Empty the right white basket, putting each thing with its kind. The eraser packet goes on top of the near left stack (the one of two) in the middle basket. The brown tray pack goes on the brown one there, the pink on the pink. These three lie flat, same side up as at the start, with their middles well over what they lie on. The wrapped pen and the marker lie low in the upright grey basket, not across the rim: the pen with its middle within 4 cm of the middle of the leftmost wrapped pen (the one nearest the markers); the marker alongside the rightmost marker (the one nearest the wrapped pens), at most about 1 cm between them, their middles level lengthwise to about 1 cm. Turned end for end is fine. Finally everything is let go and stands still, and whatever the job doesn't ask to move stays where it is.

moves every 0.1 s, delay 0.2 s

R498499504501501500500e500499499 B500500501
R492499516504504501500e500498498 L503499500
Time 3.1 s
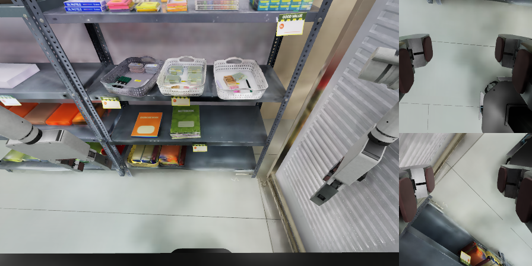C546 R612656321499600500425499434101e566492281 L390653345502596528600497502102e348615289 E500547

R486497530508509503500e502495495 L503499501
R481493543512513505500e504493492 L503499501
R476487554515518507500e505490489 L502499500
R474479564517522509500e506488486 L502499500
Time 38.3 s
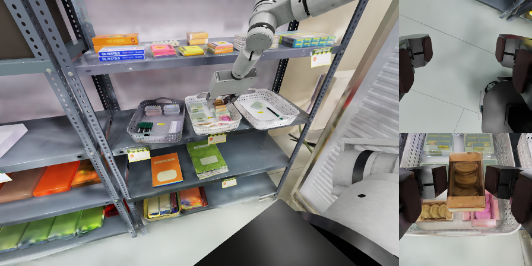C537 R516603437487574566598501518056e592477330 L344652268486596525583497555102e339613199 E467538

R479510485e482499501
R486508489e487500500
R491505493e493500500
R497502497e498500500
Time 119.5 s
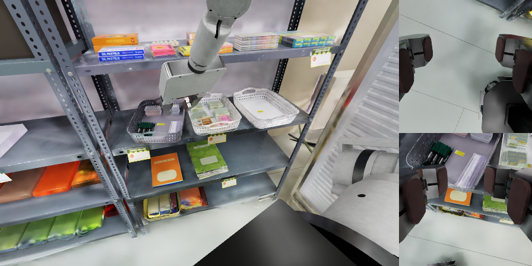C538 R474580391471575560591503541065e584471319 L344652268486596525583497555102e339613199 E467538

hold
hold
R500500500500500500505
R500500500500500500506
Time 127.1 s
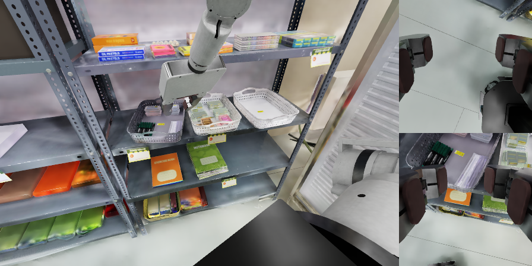C538 R475580391471575560591503540063e584471319 L344652268486596525583497555102e339613199 E467538

hold
R500500500500500500505
R500500500500500500506
hold
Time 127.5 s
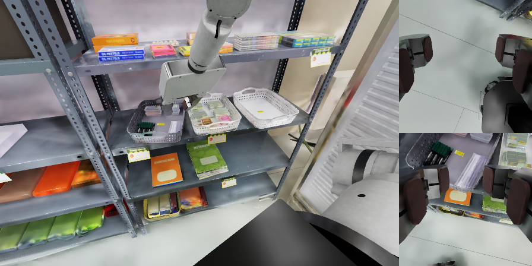C538 R475580391471575560591503540063e584471319 L344652268487596525583497555102e339613199 E467538

hold
hold
hold
hold
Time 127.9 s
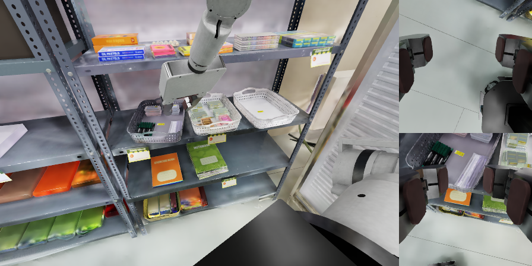C538 R475580391471575560591503540060e584471319 L344652268486596525583497555102e339613199 E467538

R500500500500500500505
R500500500500500500506
hold
hold
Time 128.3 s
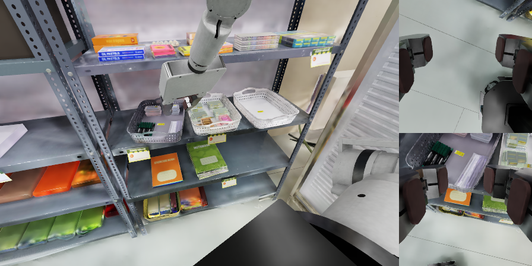C538 R475580391471575560591503540066e584471319 L344652268486596525583497555102e339613199 E467538

hold
hold
hold
R500500500500500500505
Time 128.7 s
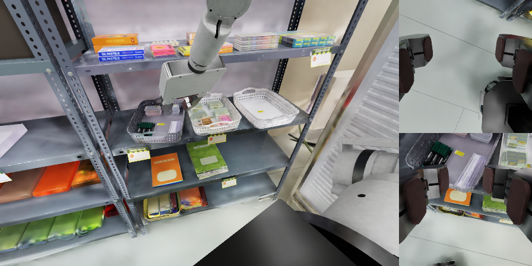C538 R475580391471575560591503540060e584471319 L344652268487596525583497555102e339613199 E467538

R500500500500500500505
hold
hold
hold
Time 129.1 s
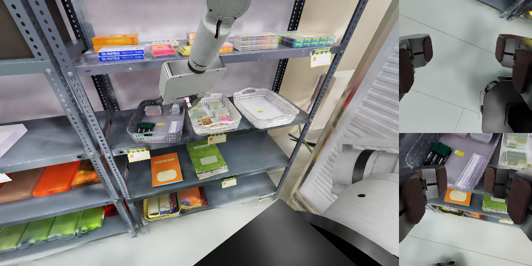C538 R475580391471575560591503540065e584471319 L344652268486596525583497555102e339613199 E467538

hold
hold
R500500500500500500505
R500500500500500500505
